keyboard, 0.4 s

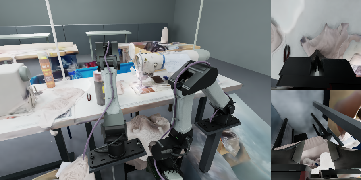R 99 658 455, -30 95 -10, -91 -32 -27, 84. L -205 431 948, -32 85 43, 80 0 60, 0. Camera 480, 0 46 89, 100 0 0

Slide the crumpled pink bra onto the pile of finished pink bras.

L> d8 s5 k1 l1
